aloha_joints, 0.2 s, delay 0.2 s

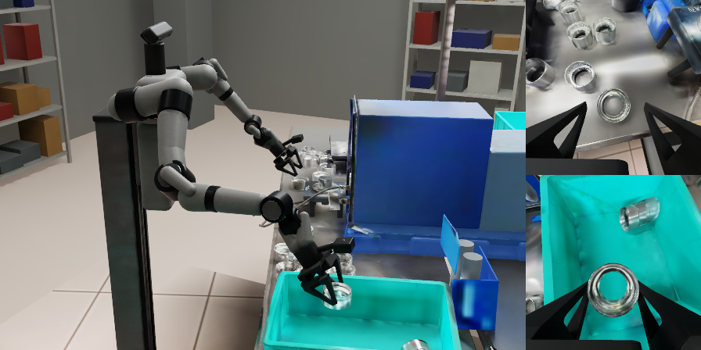R joints -13 43 11 -81 39 54 -4, 533 -514 130, 60 -17 -78, -25 -97 2, 68. L joints -6 90 -39 -93 71 -7 -13, 388 489 75, 70 -12 -70, -17 -99 0, 89. Camera 499 -1749 869, -10 93 -34, 99 11 0
[-0.109, 1.569, -0.686, -1.629, 1.245, -0.124, -0.231, 0.99, -0.234, 0.750, 0.189, -1.407, 0.686, 0.940, -0.068, 0.76]

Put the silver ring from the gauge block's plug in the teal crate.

[-0.103, 1.505, -0.650, -1.571, 1.204, -0.101, -0.257, 1.00, -0.255, 0.719, 0.154, -1.317, 0.639, 0.859, -0.109, 0.55]
